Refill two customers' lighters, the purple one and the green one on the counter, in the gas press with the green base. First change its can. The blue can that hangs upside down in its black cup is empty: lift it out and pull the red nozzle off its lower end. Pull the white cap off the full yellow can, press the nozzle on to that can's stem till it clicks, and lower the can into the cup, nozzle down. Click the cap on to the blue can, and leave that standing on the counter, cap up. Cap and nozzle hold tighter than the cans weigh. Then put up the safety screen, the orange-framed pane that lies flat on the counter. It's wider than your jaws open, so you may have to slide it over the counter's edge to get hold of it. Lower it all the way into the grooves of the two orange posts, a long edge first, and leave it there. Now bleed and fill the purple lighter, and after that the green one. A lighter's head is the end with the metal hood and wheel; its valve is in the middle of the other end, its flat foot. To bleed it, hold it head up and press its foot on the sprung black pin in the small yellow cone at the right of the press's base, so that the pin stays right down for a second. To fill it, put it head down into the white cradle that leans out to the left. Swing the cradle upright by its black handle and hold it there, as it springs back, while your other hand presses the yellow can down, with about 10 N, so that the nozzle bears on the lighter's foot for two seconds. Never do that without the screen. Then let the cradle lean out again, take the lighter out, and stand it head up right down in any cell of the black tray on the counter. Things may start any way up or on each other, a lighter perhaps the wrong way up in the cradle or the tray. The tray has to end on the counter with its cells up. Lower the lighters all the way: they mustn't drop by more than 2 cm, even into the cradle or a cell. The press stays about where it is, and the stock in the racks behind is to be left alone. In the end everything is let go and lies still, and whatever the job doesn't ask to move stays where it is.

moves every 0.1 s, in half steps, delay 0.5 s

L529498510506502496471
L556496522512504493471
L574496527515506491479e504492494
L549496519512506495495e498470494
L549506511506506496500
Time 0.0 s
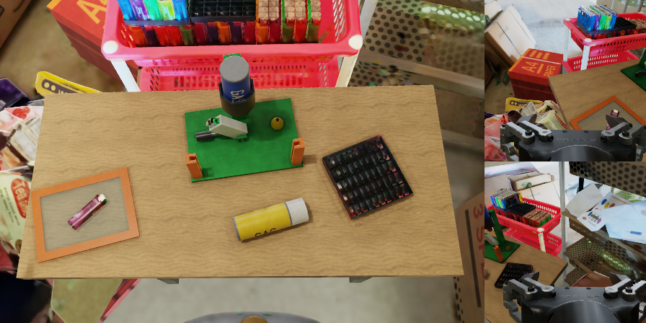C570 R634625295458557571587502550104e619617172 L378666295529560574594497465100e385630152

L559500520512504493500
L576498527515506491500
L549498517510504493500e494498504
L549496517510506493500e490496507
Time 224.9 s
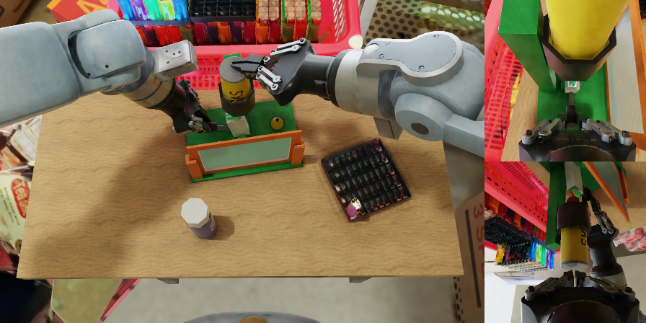C570 R488647342425550544449500414005e617588259 L477699342532595505514501401016e395580286

L508496499e516484499
L508494501
L508496501
L508496499
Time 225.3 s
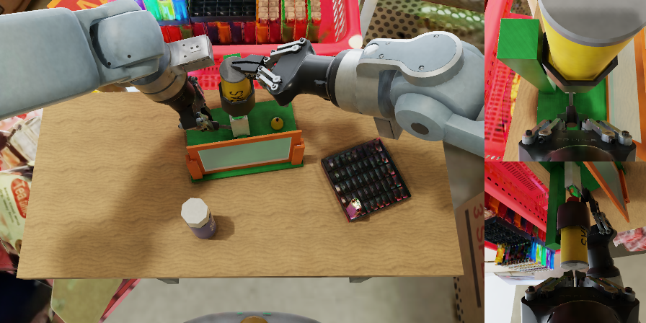C570 R488647342425550544449500414005e617588259 L478698342525597504514501401016e403574287

L508496499
L508496501
L508496501
L508496499
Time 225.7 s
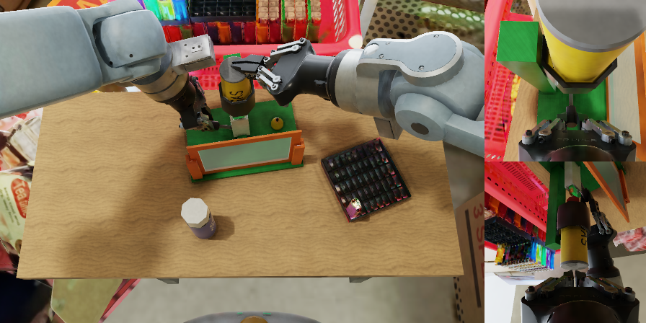C570 R488647342425550544449500414005e617588259 L478698342525597504514501401016e404572287

L508496499
L508496499
L508496501
R500504500 L506496502
R500510500 L506496500
R502514498 L506496500
R502516498 L506496500
R502514498 L506496502
R502514496 L506496502
R504518496 L506496500
R504520494 L506496500
R505520492 L506496500
R506516494 L506496500
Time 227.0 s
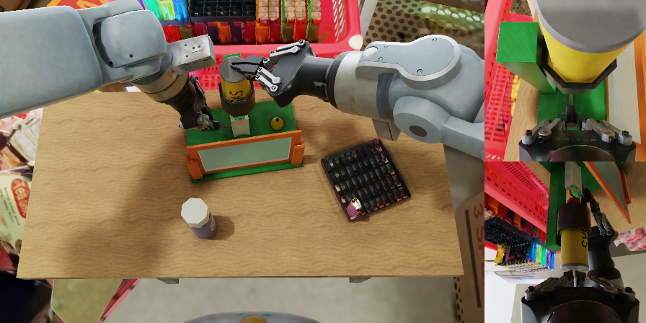C570 R488648342425549544449500414005e617589260 L478697342525597504514501401016e405572287

R504516494 L506498500
R504516494 L504498500
R504516494 L504498500
R504514494 L504498500
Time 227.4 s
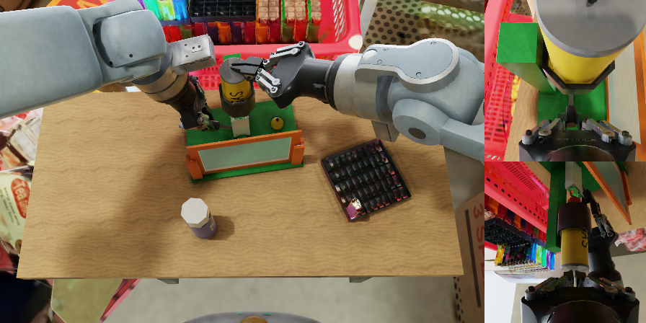C570 R488649342425549545449501414004e617589260 L479697342525597505514501401016e405572287

R504514494 L504498500
R504512496 L504498500
R504512496 L504498500
R504512496
R504512496
R504512496
R504512496
R504512496
R504512496
R504512496
R504512496
R504512496
R504512496
R504512496
R504512496
R504512496
R504512496
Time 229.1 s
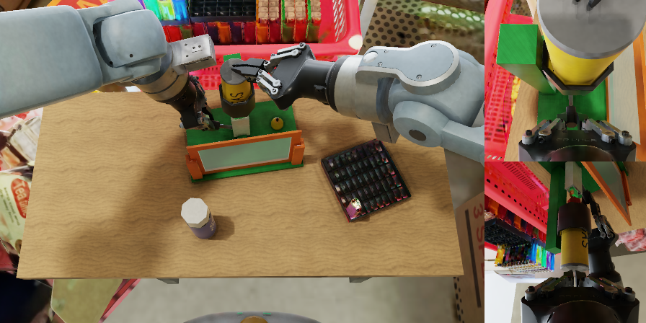C570 R488649342425549545449501414004e618589259 L479697342525597505513501401016e405572287

R504512496
R504512496
R504512496
R504512496
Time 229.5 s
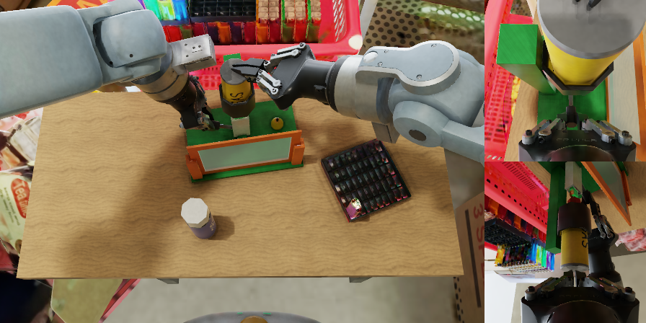C570 R488649342425549545449501414004e618589259 L479697342525597505513501401016e405572287

R504512496
R504512496
R502512496
R502512496
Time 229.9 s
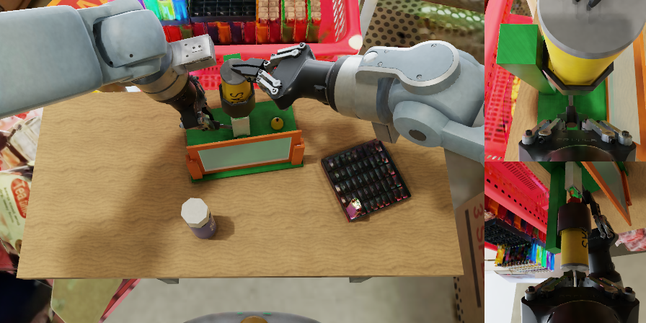C570 R488649342425549545449501414004e618589259 L479697342525597505513501401016e405572287

R504512496
R504512496
R504512496
R504512496
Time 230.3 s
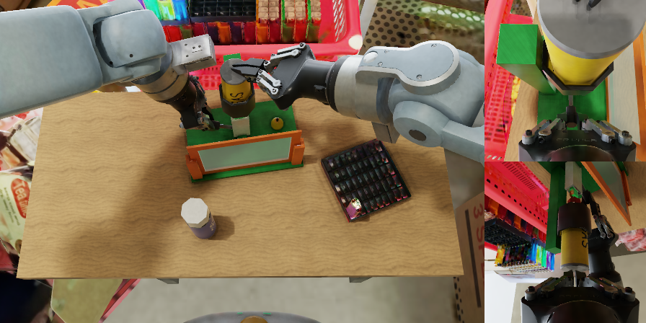C570 R488649342425549545449501414004e618589259 L479697342525597505513501401016e405572287

R502512496
R502512496
R504512496
R504512496
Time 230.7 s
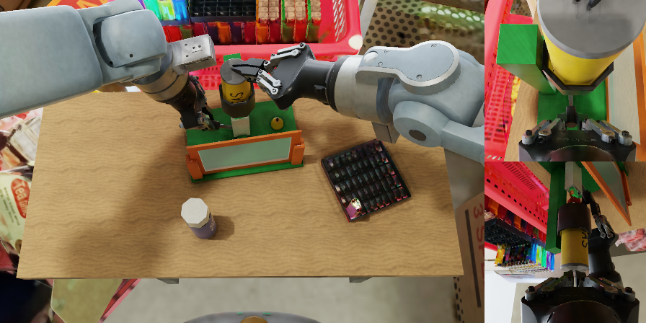C570 R488649342425549545449501414004e618589259 L479697342525597505513501401016e405572287

R504512496
R502510496
R502508496
R502506496 L500504500501500488500e493494492
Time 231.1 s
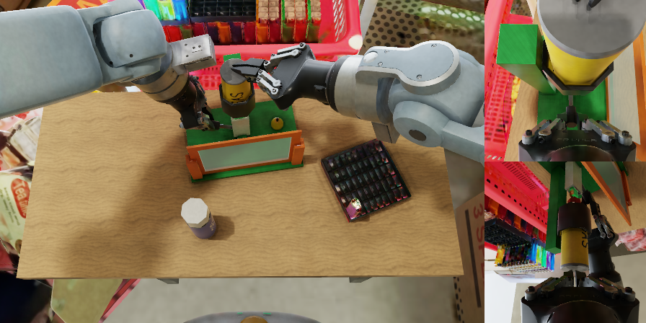C570 R488649342425549545449501414004e618589259 L479697342525597505513501401016e404572287

R502504496 L496508498503500478500e465508486
R502502498 L486516497504500472500
R502500498 L480522497502500470500
R500498498 L476528496502498470500
R500496498 L476532496502498470500
R500494498 L478534495502498470500
R498492500 L478534497502498470500e443572480
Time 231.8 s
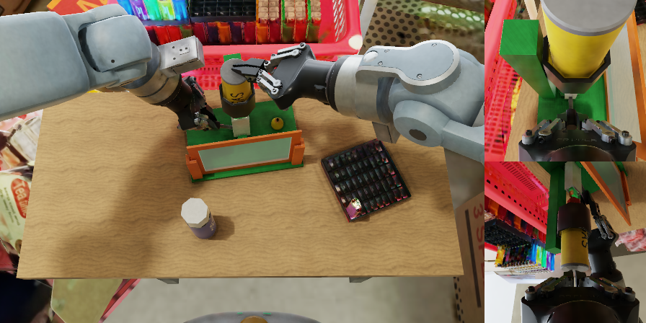C570 R489649342425549545449500414004e618589259 L480697342540592507512502401016e399575285

R498492500 L482536497502496470500e449576481
R498492500 L484536497500496470500
R512482497 L486528497499498482500
R524472494 L488522499500498494500
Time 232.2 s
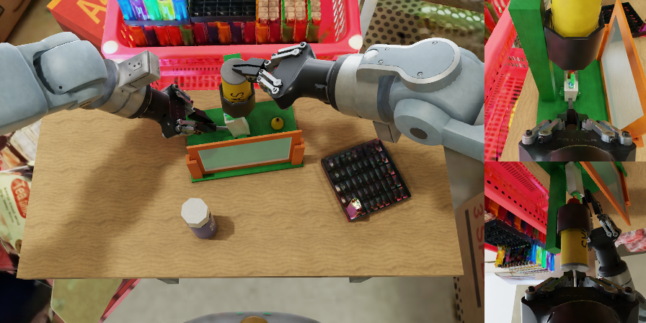C570 R489649341426550544449500414004e618589259 L478700342563577509512502401016e384587280

R526470496 L490516499
R518472497 L492514499500498498500
R516478497 L492514499
R512480497 L492514499
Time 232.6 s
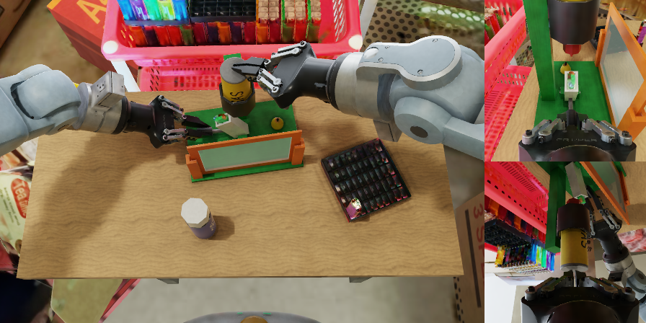C570 R490648341426551544449499414004e619589257 L477703341576564511513501401016e378596278

R510482499 L492512499498500500500
R506482500 L492510499
R506482500 L492510499
R506484500 L492512499
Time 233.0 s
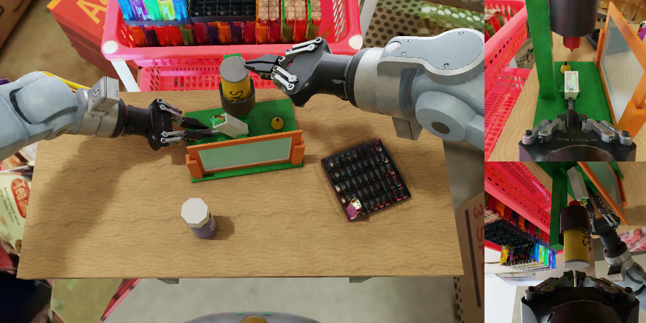C570 R495644340426551544449499414004e621589253 L476704341577563511513501401016e377598278

R508484499 L492512499500498500500e494512494
R506484500 L492510499e492512495
R502488500 L492510499
R498490500 L492510499
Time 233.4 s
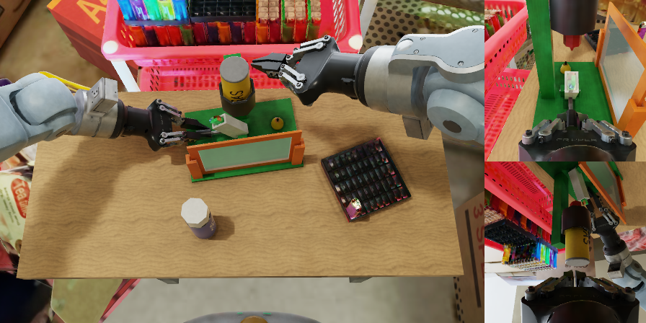C570 R496643339426551544449499414004e622590251 L476704341578562511513501401016e377599278

R498490500 L492510499
R498490502 L492510499
R498490502 L492508499
R498490502 L492508499
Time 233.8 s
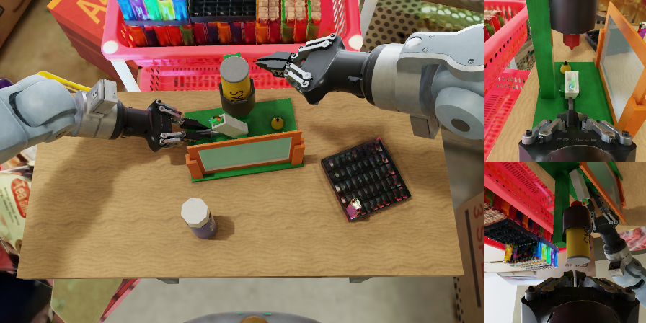C570 R497642339426551544449499414004e623590250 L476704341578561511513502401016e376600277

R498490502 L494506498
R498490502 L494506498
R498492500 L494506498
R498494500 L494506498
R498496500 L494506498
R498496500 L494506498
L494506498
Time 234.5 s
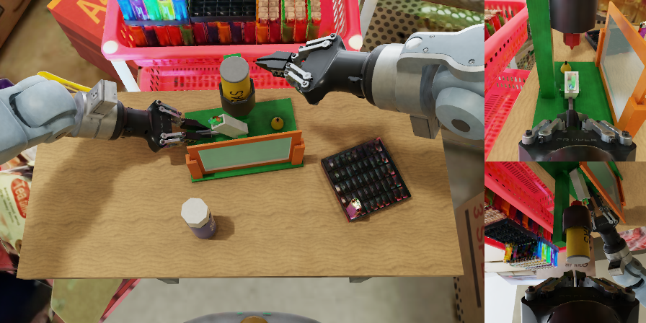C570 R497642339426551544449500414004e623590250 L476705341578561511513502401016e376600277

L494506498
L494504498
L496504498
L496504498
L494504498
L496504498
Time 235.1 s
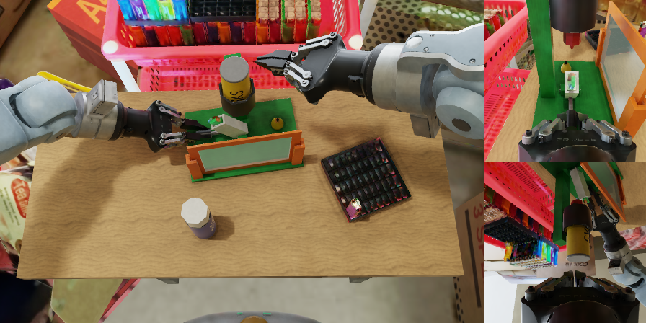C570 R497641339425550544449500414004e623590250 L476705341578561511513502401016e376600277

L496504498
L496504498
L496504498
L496504498498500500518
L496504498498500500518
L500500498500502500513
L504498496
L504498496
L504498496
L504498496
L486466495498500502500
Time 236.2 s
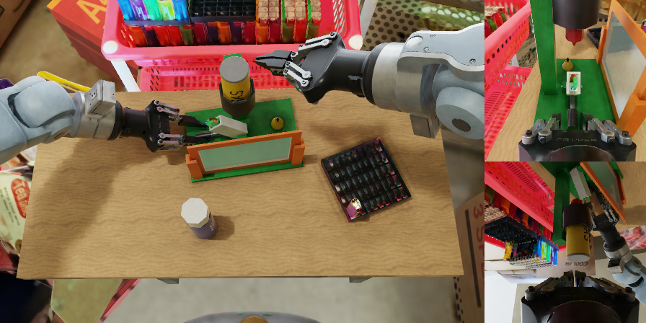C570 R497641339426550544449500414004e623590250 L475706342578562512514501401033e376600277

L468434494498500506500
L484418503499500514500
L508426501498500524500e499450480
L532446500499502522500e512464499
L540468501501502514500
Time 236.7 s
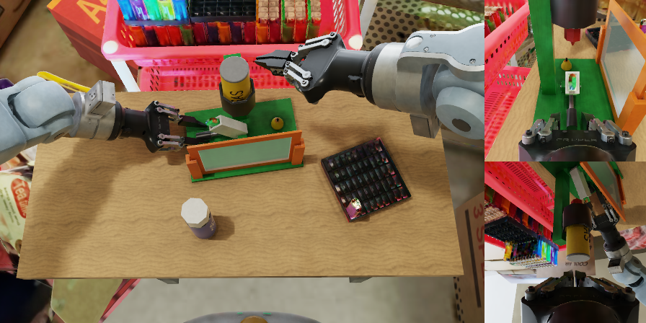C570 R497641339426550544449500414004e623590250 L472703341576564510513500401033e375597275

L532488500499502510500
L524488500500502506500
L518496503
L514502501
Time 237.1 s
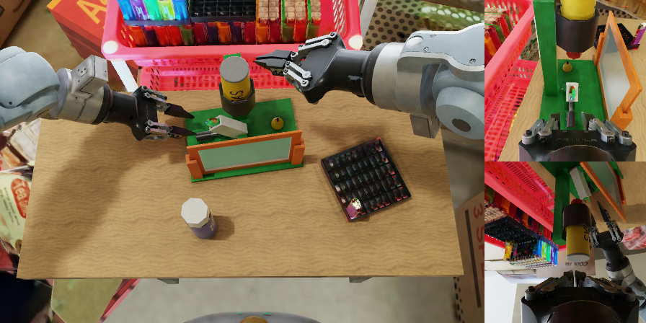C570 R497641339426550544449500414004e623590250 L472691342567573510514501401033e374590272

L512506499
L512508499
L512508501
L512508501
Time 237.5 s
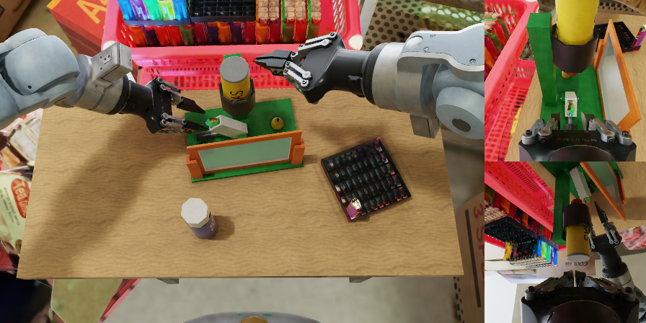C570 R497641339426550544449500414004e623590250 L477690342563577510513501401033e378587275

L510504501
L508502499
L506498500
L506498500
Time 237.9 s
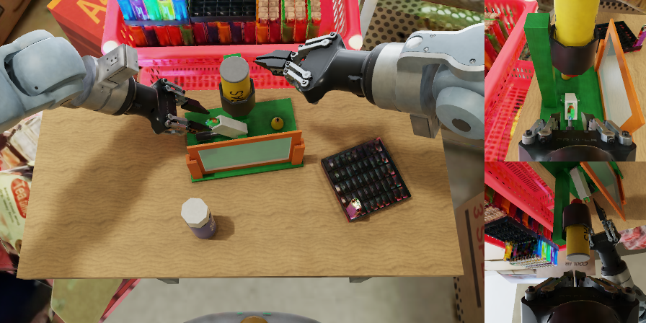C570 R497641339426550544449500414004e623590250 L478692342563577509513501401033e379588276

L506498500
L504498500
L504498500
L504498500
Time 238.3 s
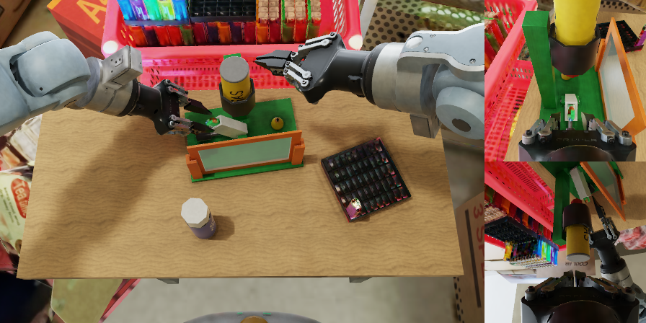C570 R497641339426550544449500414004e623590250 L479693342563577509513501401033e379588276

L504498500
L504498500
L504500500
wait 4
L502500500500500500467
L502500500500500500467
L500500500500500500478
L500500500500500500492
L500500500500500500492
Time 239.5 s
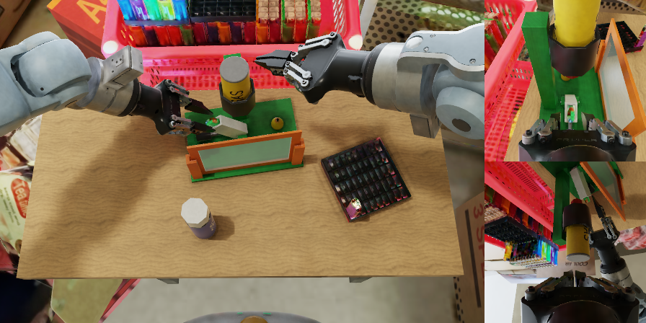C570 R497641339426550544449500414004e623590250 L479693342563577509513501401033e379588277

L500500500500500500492
hold
hold
hold
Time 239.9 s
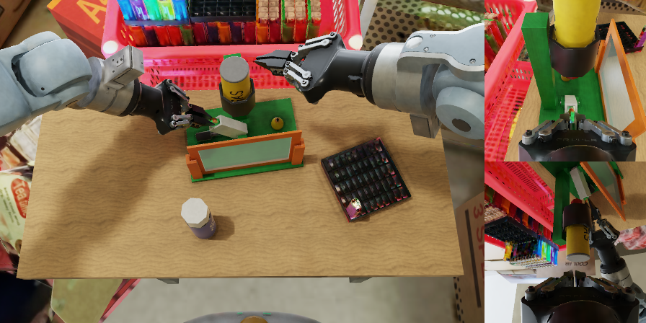C570 R497641339426550544449500414004e623590249 L479693342563577509513501401009e378588275

hold
R501498490498496502539 L480476497
R505494478498492504539 L462454494
R507494484498494504529 L466458496
R505496484498494504510 L466460496
R505496478498490506500 L455450493
R507498484498492504500 L464458496e472502464
R507498486498494504500 L468458494504500498492e465512456
R507498480498492504500 L461450490510500495492
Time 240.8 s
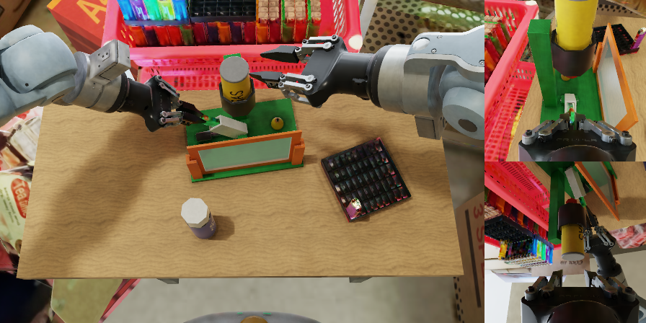C570 R497639335422549540453498412042e624591247 L474686341563577509513501401009e375586271

R507498486498494502500 L468458494508500497492
R507498484498492504500 L489474489520502493492
R509494477498490506500 L499488484531504486492
R510496475498490506500 L502494474533504482491
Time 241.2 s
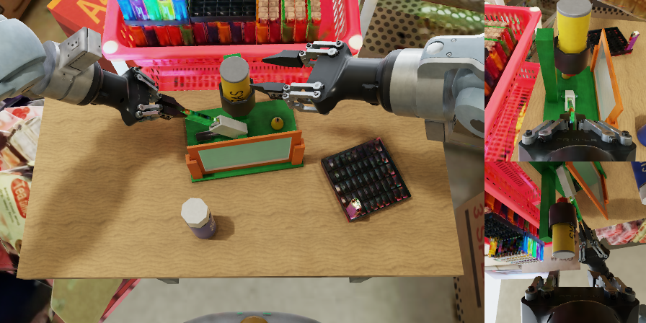C570 R498638331418546534459495409043e625593245 L466677340564576511513503401009e370586263

R508496473498488506500 L504494476533504484491
R508496473498488506500 L504494474533504484491e463562430
R510498475498490506500 L504494474533504484491e470562434
R510498475496488506500 L506492476533504484491
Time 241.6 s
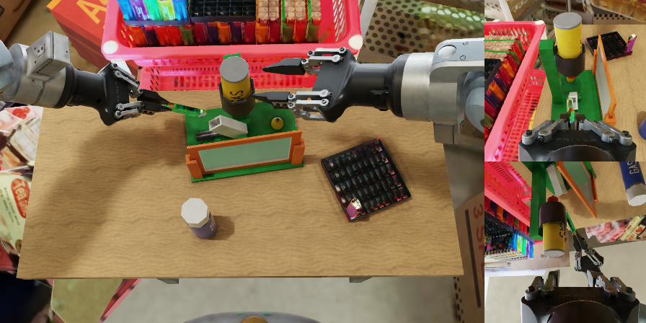C570 R499637327415544529465493406043e626594242 L463672339568570521513516402009e363590253

R508498473496488506500 L507492478533504484491
R508498475498490506500 L502496476531502484491
R508498473496488506500 L500500476531502484491
R508498473496488504500 L502498476533504484491
